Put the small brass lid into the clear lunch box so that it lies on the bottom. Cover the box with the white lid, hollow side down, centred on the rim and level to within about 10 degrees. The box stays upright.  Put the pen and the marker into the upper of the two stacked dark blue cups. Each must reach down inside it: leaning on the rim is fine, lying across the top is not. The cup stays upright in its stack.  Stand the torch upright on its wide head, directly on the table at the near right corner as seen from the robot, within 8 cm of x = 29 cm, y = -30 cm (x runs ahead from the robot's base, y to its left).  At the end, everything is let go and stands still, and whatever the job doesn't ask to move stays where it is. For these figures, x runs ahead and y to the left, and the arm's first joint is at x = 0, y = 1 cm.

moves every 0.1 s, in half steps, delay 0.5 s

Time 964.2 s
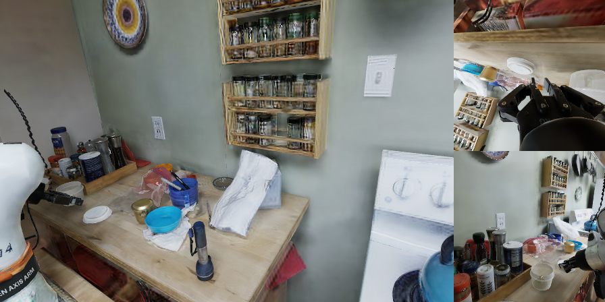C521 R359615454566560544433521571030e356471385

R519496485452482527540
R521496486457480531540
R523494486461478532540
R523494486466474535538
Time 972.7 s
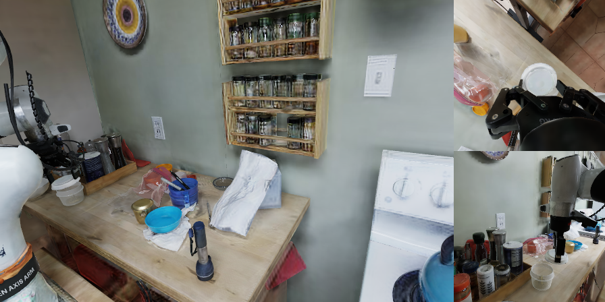C521 R341600465513599502401513495086e369465375

R469522526497502489490
R473522525499502489490
R476522524499502489490
R479522521499502489490
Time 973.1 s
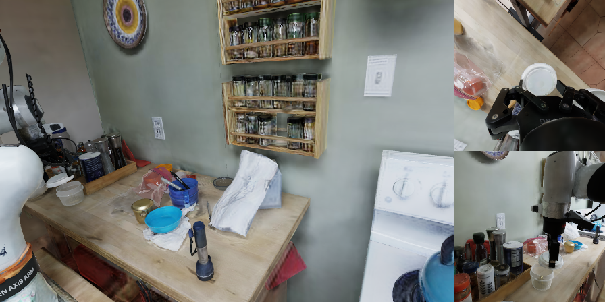C521 R333601470515599502401516493086e365467380

R481520519499502489490
R482520517499502489490
R482520517499504489490
R482520517499504489490
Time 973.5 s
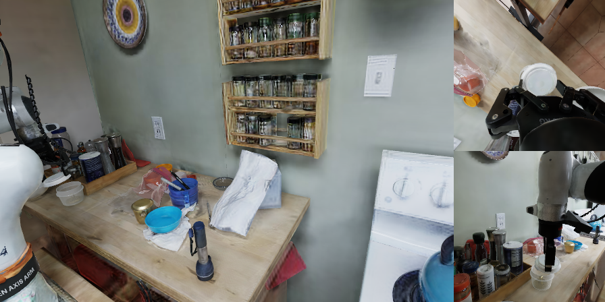C521 R329601472517599502402517493086e363468384

R487520515499504491490
R492518512499502491490
R497518510499502491490
R498516506500502492490
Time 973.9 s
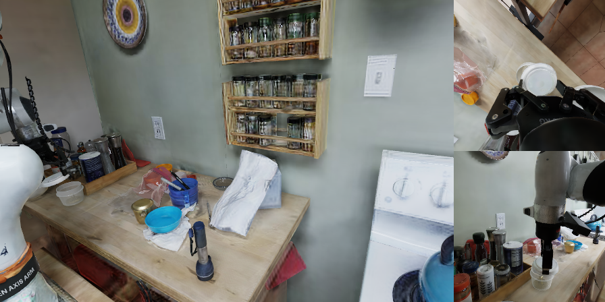C521 R327602474518598502402518492086e362470386

R498514506500502492490
R498514506500504492490
R499514504500504494490
R499510504
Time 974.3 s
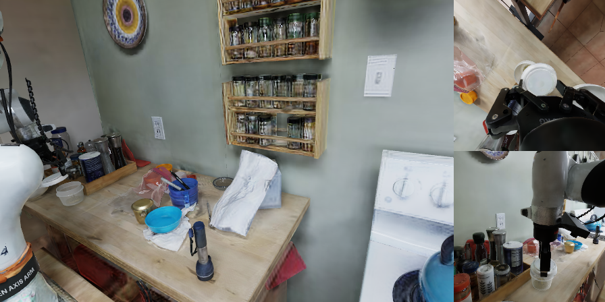C521 R325603475519598501402519492086e360471387

R501506504
R503502503
R503498503
R504496501
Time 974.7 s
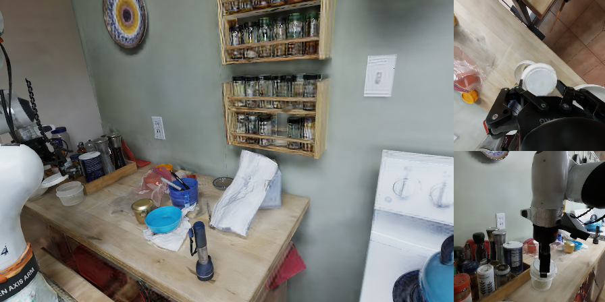C521 R325603475521598502403521493086e360471388

R504496499
R503498499
R501498496
R501498496
